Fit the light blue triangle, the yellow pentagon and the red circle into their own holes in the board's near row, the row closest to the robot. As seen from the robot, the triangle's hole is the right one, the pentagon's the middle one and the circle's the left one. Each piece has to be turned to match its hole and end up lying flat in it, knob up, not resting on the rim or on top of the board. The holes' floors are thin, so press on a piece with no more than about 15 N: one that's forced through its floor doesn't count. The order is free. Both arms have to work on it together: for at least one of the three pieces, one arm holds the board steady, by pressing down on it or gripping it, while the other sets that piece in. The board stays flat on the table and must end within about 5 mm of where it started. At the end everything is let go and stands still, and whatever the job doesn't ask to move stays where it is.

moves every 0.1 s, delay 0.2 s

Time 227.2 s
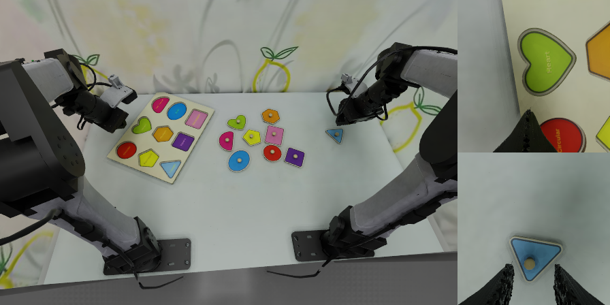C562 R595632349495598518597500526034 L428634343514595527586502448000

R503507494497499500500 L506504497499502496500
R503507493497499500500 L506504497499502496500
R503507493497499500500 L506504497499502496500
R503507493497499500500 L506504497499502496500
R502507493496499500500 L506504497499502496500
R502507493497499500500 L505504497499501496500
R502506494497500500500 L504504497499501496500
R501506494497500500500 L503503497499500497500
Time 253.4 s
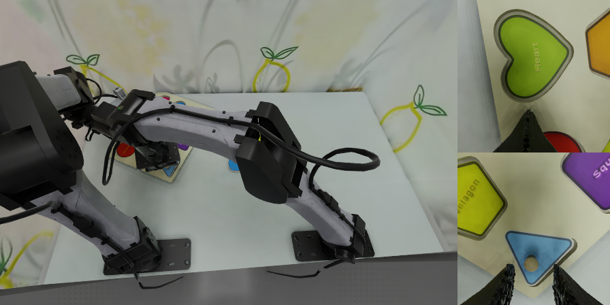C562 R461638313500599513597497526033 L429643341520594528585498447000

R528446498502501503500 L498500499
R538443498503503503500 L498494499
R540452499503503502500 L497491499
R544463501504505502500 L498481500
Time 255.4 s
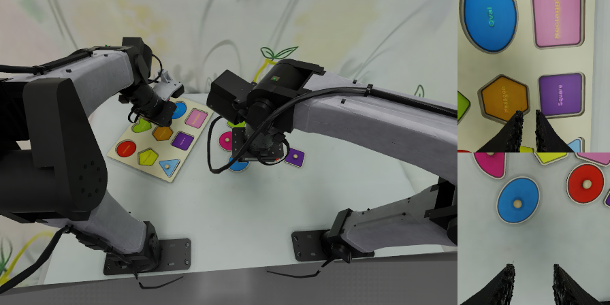C562 R520614309504598519600497498033 L463629342515597519588496453014

R552488504508504499500 L537480504502488503500
R552488502508504497500 L538479507502488503506
R553489500507503496500 L539480509502488503506
R554491499507503496500 L539484508501488503500
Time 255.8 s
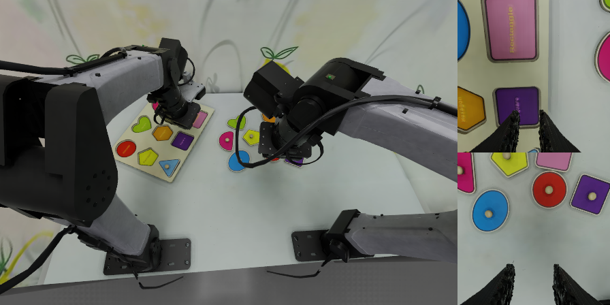C562 R534611310502597524599500489033 L477629341512598517591496458020

R555491498506503496500 L539486507500489504505
R554492497506503496500 L539486506500488504505
R552492496505502495500 L539485507501489503500
R550493495505501496500 L539485506501489503505
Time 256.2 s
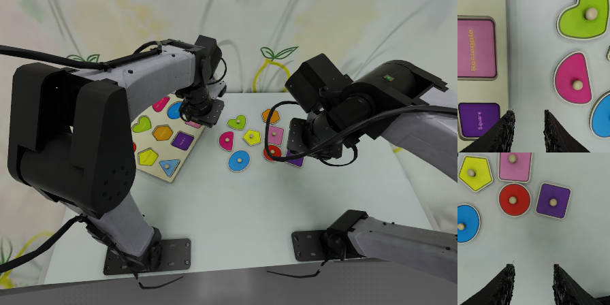C562 R549608311504596528598501480033 L492628342510598516593497463028

R549494494504500496500 L539485505500489503505
R545494494504499497500 L538485505500489503500
R542495494504498498500 L538487504500489503500
R540495494504497498500 L537488503500490504500
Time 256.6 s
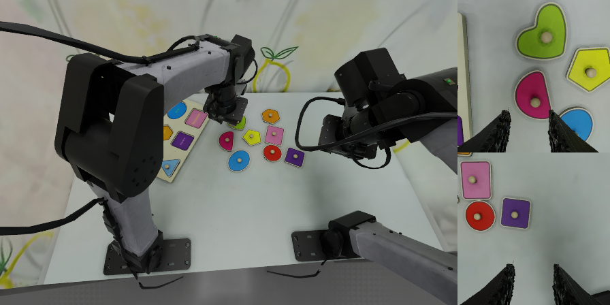C562 R565605311509595531595500470033 L507627343508599514595497468034

R531496495503496499500 L529489502501491504500
R525496496504495499500 L523495502502493504500
R521496498504494499500 L517500501502494503500
R520495499505495499500 L514502503502495503500
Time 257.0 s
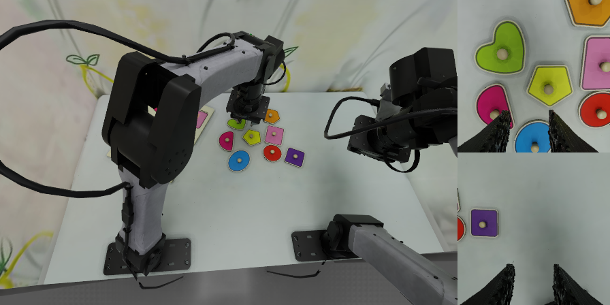C562 R579604309513594530593499463033 L520628343506599513596498473034

R512494501505494498500 L510498505503496502500
R509493503506493498500 L508496507505497501500
R509493504506494498500 L506495508506497501500
R511492504506495498500 L506497508506497501500
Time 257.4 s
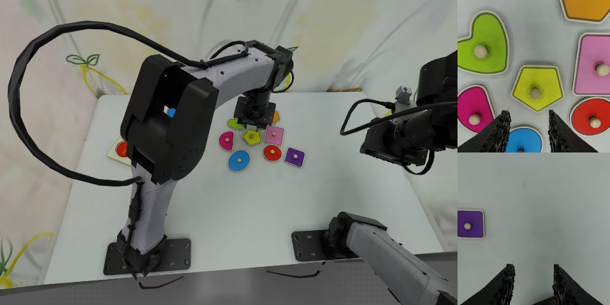C562 R585604307512595529593500463033 L523632342504599510597499475034

R510492505506495498500 L505500507505498501500
R508491506506495498500 L504501506504498501500
R508491507506495498500 L502503505504498502500
R509490507506496498500 L502504505504498502500
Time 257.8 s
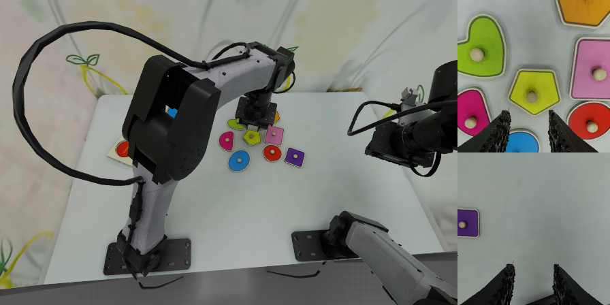C562 R588605306511595529593500464033 L524633342504599511597499476034

R509489508507496497500 L502505505504498502500
R507488508507496497500 L502502505504499502500
R504488509508496497500 L502499505504499502500
R503488509508497497500 L502497505504499502500
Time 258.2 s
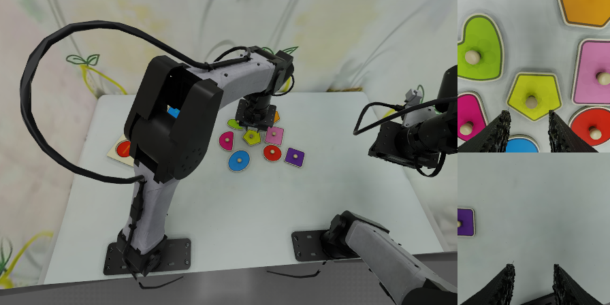C562 R590605306510595528593500464033 L524635342504599511597499477034

R503488509507497497500 L501496504504499502500
R503488508507497497500 L501496504504499502500
R504488508507497497500 L501496504504499502500
R503489508507498497500 L501496504504499502500
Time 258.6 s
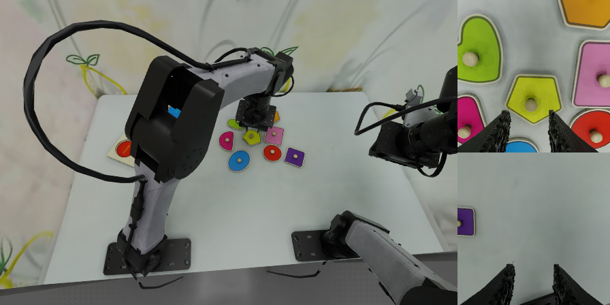C562 R590605306510595528594501465033 L525636343504599511597499477034

R503489508507498497500 L501496504504499502500
R503489508507498497500 L501495503504499502500
R503489508507498497500 L501495503504499502500
R503489508507498497500 L501495503504499502500
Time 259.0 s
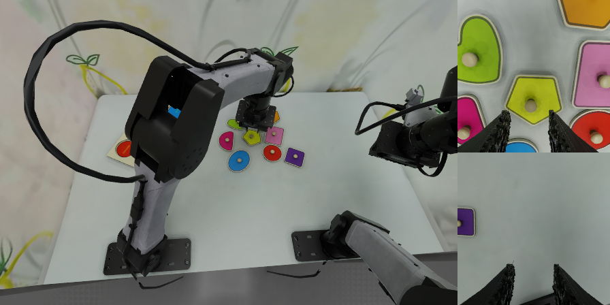C562 R591605306510595529594501466033 L525636343504599511597499477034

R503489508507498497500 L501494504504499502500
R503489508507498497500 L501494504504499502500
R503490507507498497500 L501494504504499502500
R503491506506498497500 L501494504504499502500
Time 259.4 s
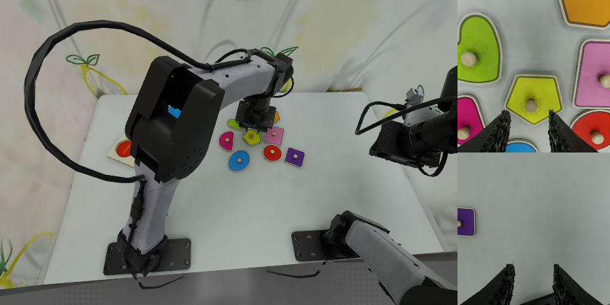C562 R591604306510595529594501466033 L525637342504599511597499477034

R502493504505499498500 L501494504504499502500
R502494503504499498500 L501494504504499502500
R502495503504500498500 L501494504503499501500
R501495503504500498500 L501494504
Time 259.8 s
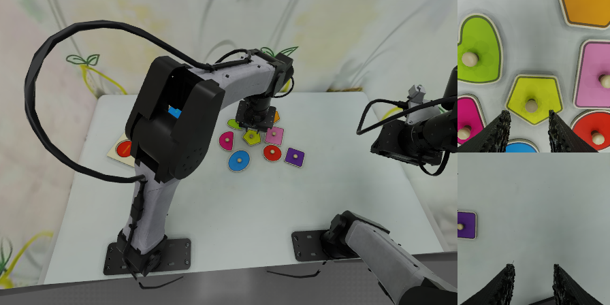C562 R591603307510594532595501467033 L525636342503599512597500476034

R501495503504500498500 L501494504
R501496502503500498500 L501494504
R501496502503500499500 L501494504
R501496502503500499500 L502494504
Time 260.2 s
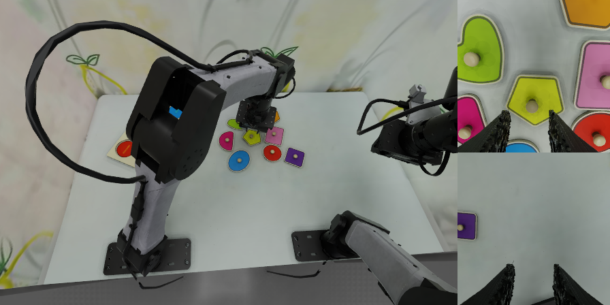C562 R591603308510594532595501468033 L525636343502599513597501477034

R501496502503500499500 L502494503
R501496502503500498500 L502495503
R501496502503500498500 L502495503
R501497502 L502495503
R501497502 L501495503
R501498502 L502495503
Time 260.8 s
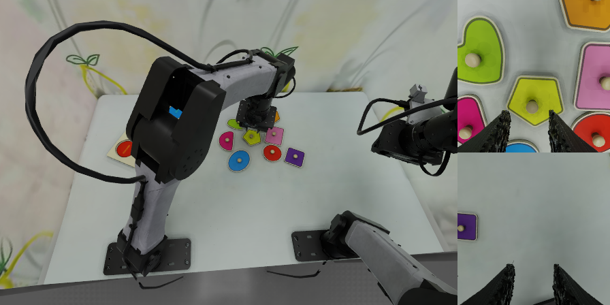C562 R591603308511594533595501468033 L525636343502599513597501477034

R501498502 L502495503
R501498502 L502495503
R501498501 L502496503
R501498501 L502496503
R501498501 L501496502
L501497501
L501497501
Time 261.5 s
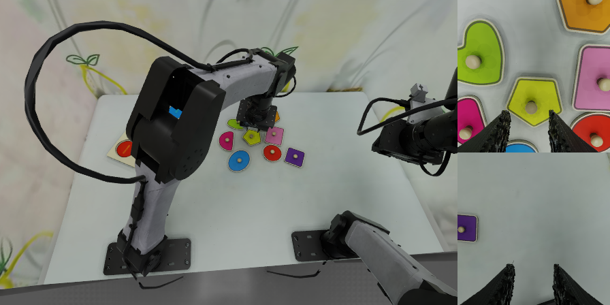C562 R591602308511593534595500468033 L525636343502599514597501477034

L501497501
L501497501
L501497502
L500498501
L500498501
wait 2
L499506498
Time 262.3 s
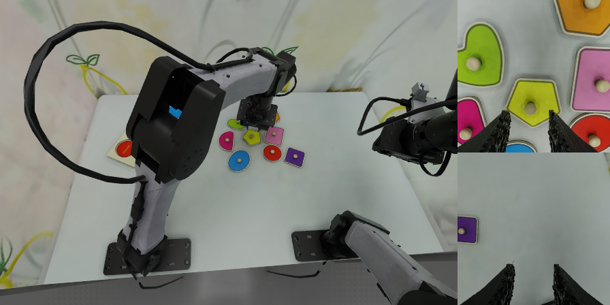C562 R591602308512593535595500468033 L525635344503599514597501477034

L499511496
L498514495
L498517493
L498516494
L499515496
L499515496
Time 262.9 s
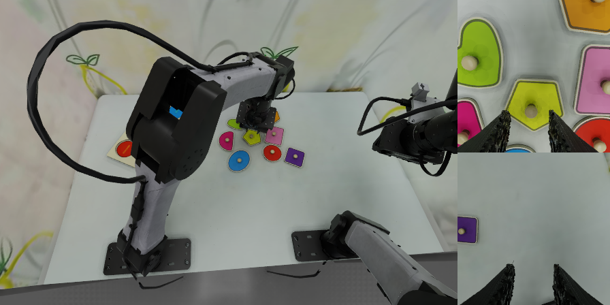C562 R591602308512593535595500468033 L525638343503599514597501477034

L499513496
L499514496
L498515496
L498515495
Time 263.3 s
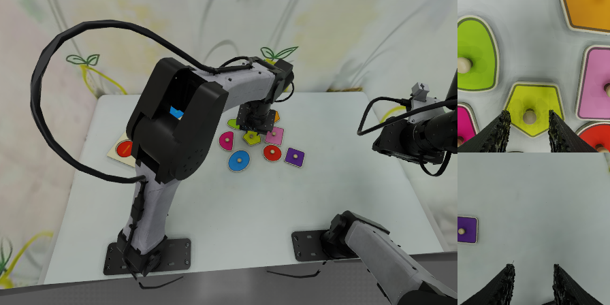C562 R591602308512593535595500468033 L525640343503599515597500477034

L497514494
L497513494
L497512494
L497512494
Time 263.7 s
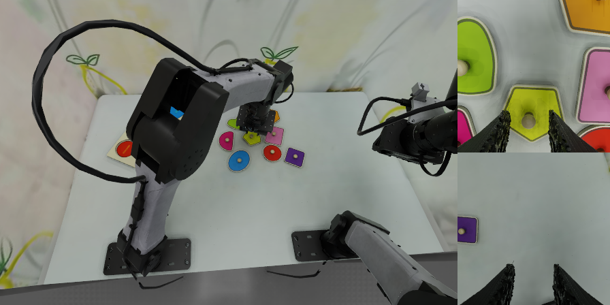C562 R591602308512593535595500468033 L525641343504599516597500478034

L497512494
L497511494
L497511494
L497511494
L497511494
L497512494
L497510495
L498508496
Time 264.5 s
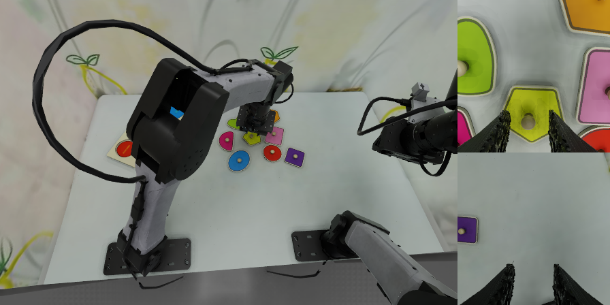C562 R591602308512593535595500468033 L525641343504599516597500477034

L499505498
L499505498
L499504498
L499504498
L498504498
L498504498
L498504498
L498504498
L498504498
L499504498
L499503499
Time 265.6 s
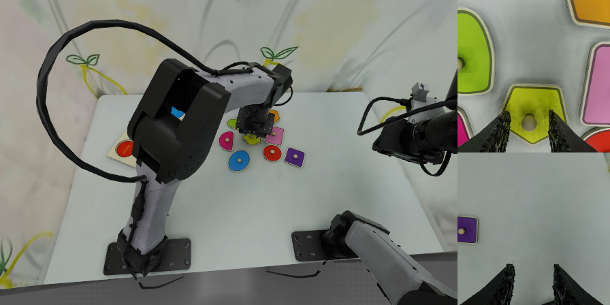C562 R591602308512593535595500468033 L525643342503599515597500477034

hold
hold
L500501500500500500466
L500501500500500501466
